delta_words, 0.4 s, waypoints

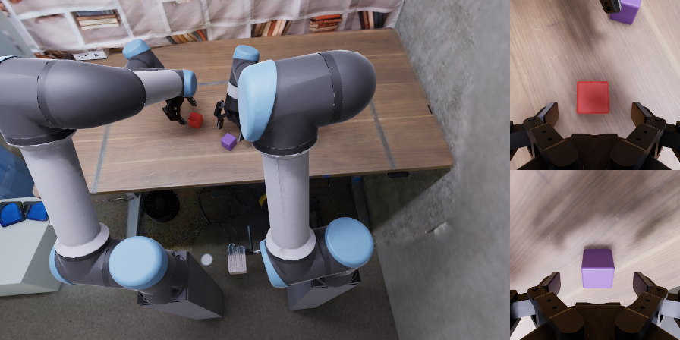R -109 888 635, -25 91 -34, 81 0 -58, 85. L -266 890 726, 40 91 -14, -32 -1 -95, 85. Camera 946, -2 88 48, 100 2 0

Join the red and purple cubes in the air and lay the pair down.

R left 5 down 25 near 9 tipaway 0 close 9 L right 11 down 23 near 1 tipaway 1 ccw 1 close 9
